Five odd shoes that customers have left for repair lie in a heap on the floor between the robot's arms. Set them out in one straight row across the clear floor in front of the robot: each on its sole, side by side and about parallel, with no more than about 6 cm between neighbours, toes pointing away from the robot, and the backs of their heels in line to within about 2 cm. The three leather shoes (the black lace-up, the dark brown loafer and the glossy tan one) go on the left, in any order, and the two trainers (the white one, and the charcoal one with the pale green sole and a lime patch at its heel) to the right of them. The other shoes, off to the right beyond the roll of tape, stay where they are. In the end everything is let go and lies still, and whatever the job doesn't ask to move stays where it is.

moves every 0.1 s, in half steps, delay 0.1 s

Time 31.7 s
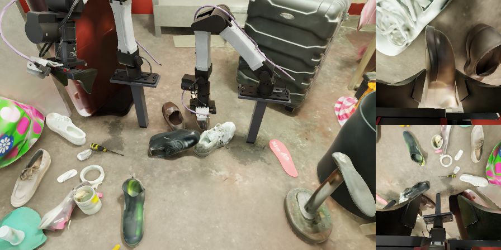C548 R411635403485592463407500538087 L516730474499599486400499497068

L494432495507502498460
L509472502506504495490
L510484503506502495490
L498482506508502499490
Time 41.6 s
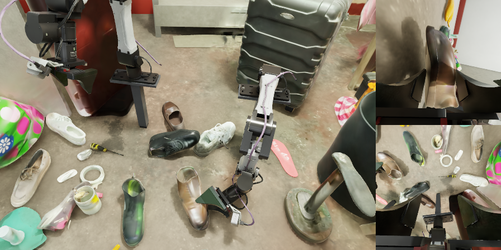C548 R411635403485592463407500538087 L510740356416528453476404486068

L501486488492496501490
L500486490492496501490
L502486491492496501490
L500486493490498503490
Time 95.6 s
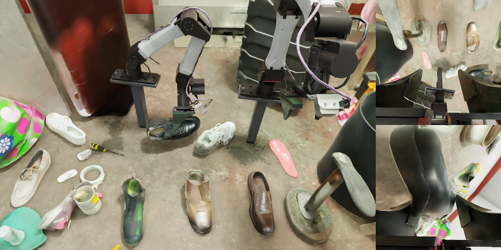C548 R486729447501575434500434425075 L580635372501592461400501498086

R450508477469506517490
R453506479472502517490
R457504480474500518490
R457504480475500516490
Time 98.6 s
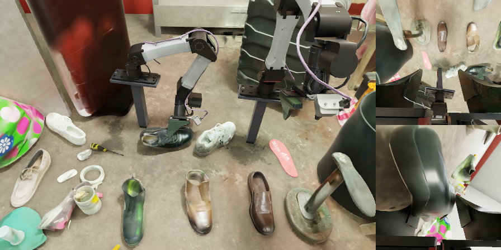C548 R478741444492563423505423437075 L580635372501592461400501498086

R518526503502498491490
R522522504503500490514
R523514503503500490513
R523510503503500490512
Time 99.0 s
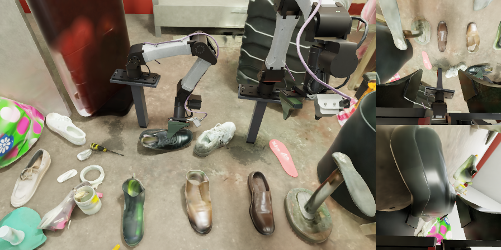C548 R478744444491562422506423437081 L580635372501592461400501498086

R522512504506500489500
R521512506506500489500
R521512506506500489500
R521512506506500489500
R525510517506500489500
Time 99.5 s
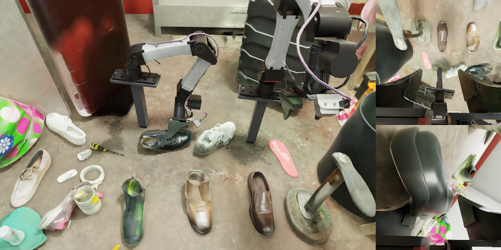C548 R478744444491562422506422438087 L580635372501592461400501498086

R526506525504500491500
R527500538503500492500
R519494545505502496500
R514482561504506501500
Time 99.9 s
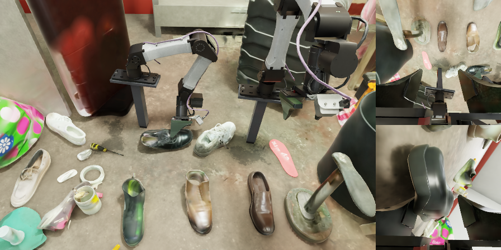C548 R482745447497562422504422438087 L580635372501592461400501498086

R516474575506508502500
R512472564506508502500
R516464562509508504500
R515456559513506510500
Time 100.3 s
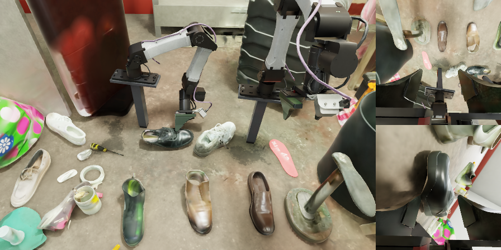C548 R487744456501563422504422437087 L580635372501592461400501498086

R522454560514504511500
R538452539524494511463
R549454512533486513463
R551452479538476513477
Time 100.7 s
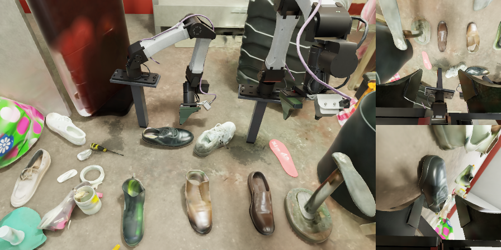C548 R494738463503567425507425434063 L580635372501592461400501498086

R556460460543468510500
R558472464545460504500
R568482474545452497500
R571490489547450491500
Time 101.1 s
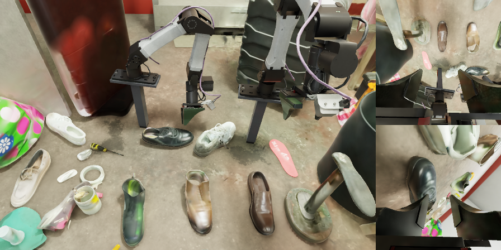C548 R497731455504577437518437424051 L580635372501592461400501498086

R571492499550450488500
R567494508551450489500
R565496514551452489500
R563496520553450490500
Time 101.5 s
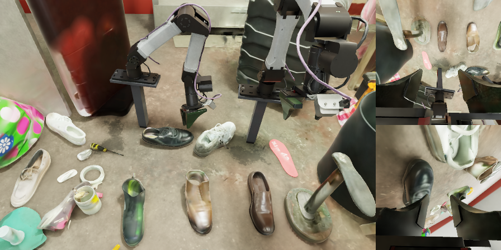C548 R500729451512588454534453419051 L580635372501592461400501498086

R560492523552452492500
R554486521552450492500
R553482520552450494500
R548478516551450496500
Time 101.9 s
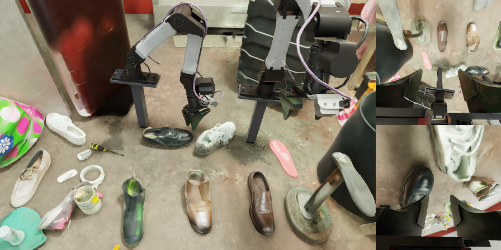C548 R505729450519595475549469419051 L580635372501592461400501498086

R546474515551450496500
R545470514552450494500
R540466513553450493500
R533480515547458491500
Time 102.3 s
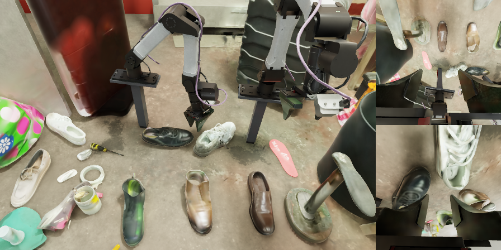C548 R509727446520598496564484425051 L580635372501592461400501498086

R529490522538466489500
R521498529533472490500
R518504529529478492500
R516510525528484493500
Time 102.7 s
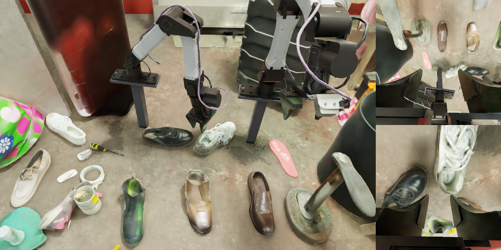C548 R513726445522597509574490433051 L580635372501592461400501498086

R511516521528488493500
R509518522528488493500
R506512525525490494500
R507506528522492494500
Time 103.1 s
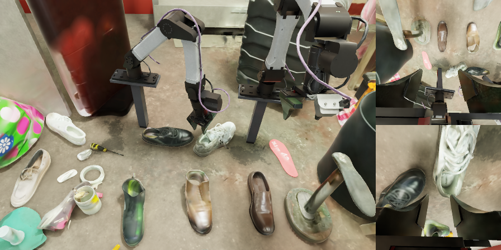C548 R514728444522596515577492437051 L580635372501592461400501498086

R508500529519494495500
R508500529519496495500
R507500528519498495500
R506500525518498496500
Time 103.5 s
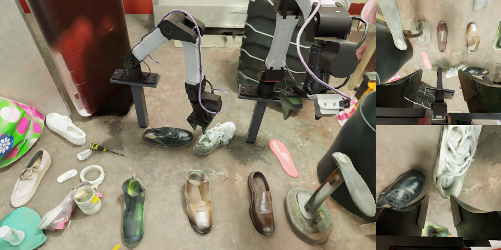C548 R514729444523596517578493438051 L580635372501592461400501498086

R504500521514500498500
R504500515510500497500
R501498508507500498500
R499500504
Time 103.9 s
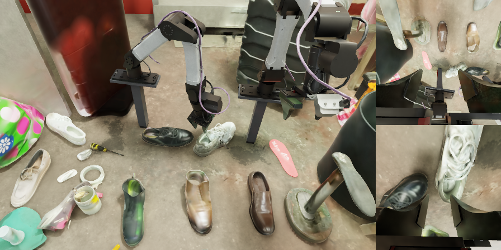C548 R515729447524594523579495438051 L580635372501592461400501498086

hold
hold
hold
hold
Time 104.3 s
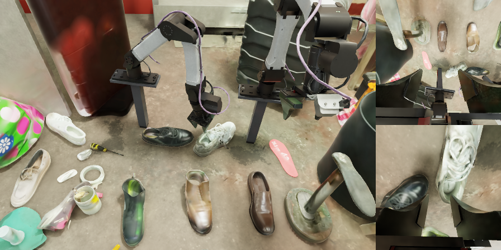C548 R515728447524594525578496438051 L580635372501592461400501498086

R504510495
R507518490
R508530489
R511534488
R510538490
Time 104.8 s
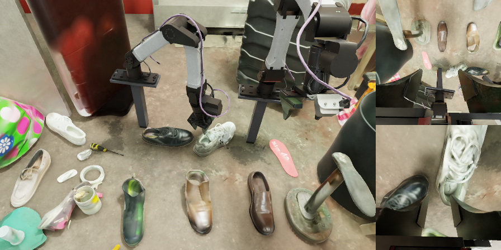C548 R514732447522594526579498438051 L580635372501592461400501498086

R516540489494498495500
R524540485493498492500
R529538482493500490500
R532532481491500488500
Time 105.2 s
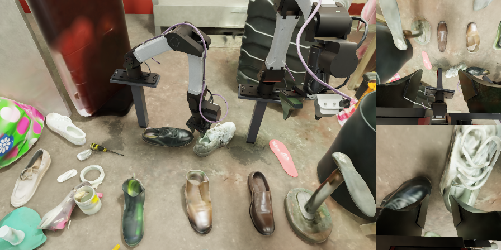C548 R512739448519594527579502438051 L580635372501592461400501498086

R529528482491500488500
R529516482491500488500
R529506482493500490500
R528498483493500490460
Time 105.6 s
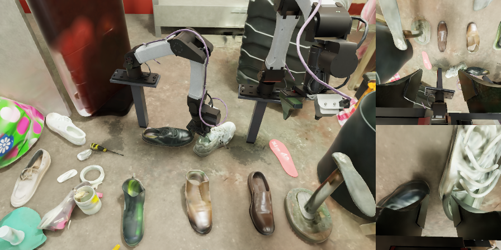C548 R513744448520594527579501438051 L580635372501592461400501498086

R525496484493500490460
R521498486493500492465
R516498489495500494484
R516498489495500494485
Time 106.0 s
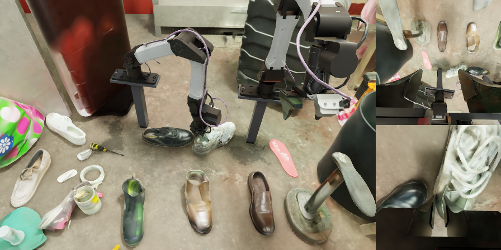C548 R514744447521594526579500438017 L580635372501592461400501498086

R516498489495500494485
R514480485495500494490
R513464480495500494490
R513436472495500496490
R515408464495500496490
R521376456496500495490
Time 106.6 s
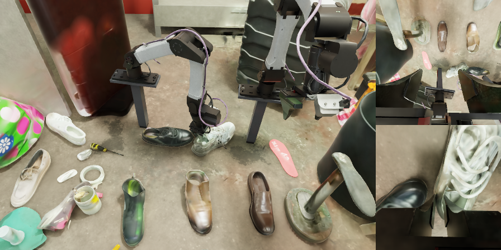C548 R514742446521594525578499438017 L580635372501592461400501498086

R520360457498498493490
R508394476
R494436498
R484470515505496506490
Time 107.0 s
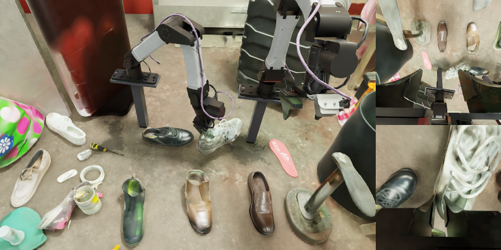C548 R519727437527594521577492437017 L580635372501592461400501498086

R481480518507496508490
R490478513505496504490
R497478508
R501478506
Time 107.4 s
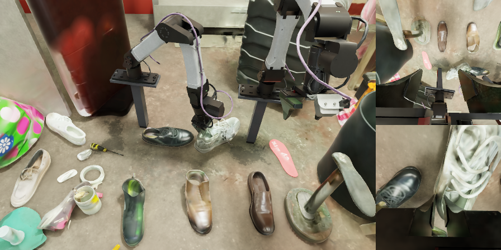C548 R516727439524594523578495438017 L580635372501592461400501498086

R506478502
R508484499
R508492499
R503498502
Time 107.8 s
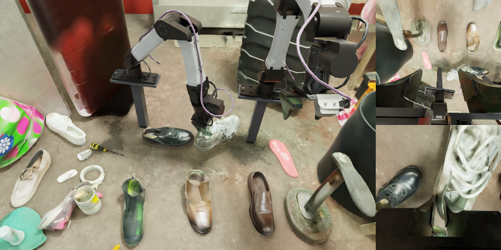C548 R516724439523594523579496438017 L580635372501592461400501498086

R502502504
R503500502
hold
hold
hold
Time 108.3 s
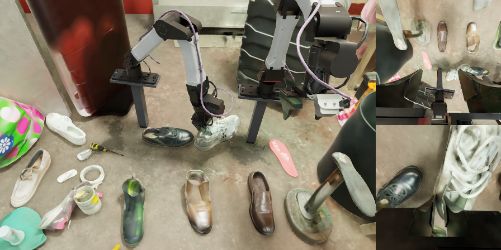C548 R516724439524594524579496439017 L580635372501592461400501498086

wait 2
R496502489500510503490
R490504480499520504490
R472504471501532506490
R452506461500542507490
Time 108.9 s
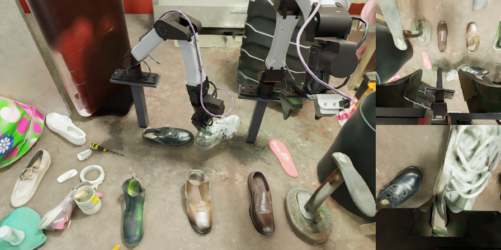C548 R516724439524594524578496438017 L580635372501592461400501498086

R428504463498546509490
R417498467497544508490
R423492469492540504490
R429484464490540500490
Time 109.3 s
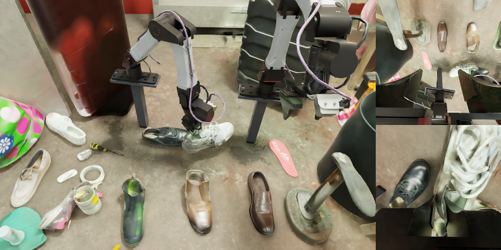C548 R503724437523594524563505422017 L580635372501592461400501498086

R432482461487542498490
R436482462487540498490
R451478445484544495490
R466474429482546494490
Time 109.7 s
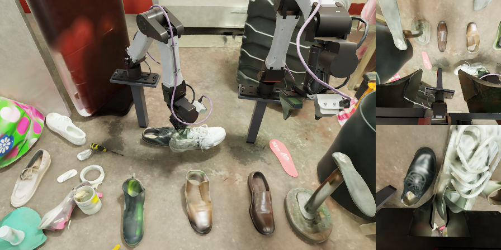C548 R492721435526595520549505413017 L580635372501592461400501498086

R487470408479552491490
R500470394478556493490
R508474393481556495490
R514474390484558495490
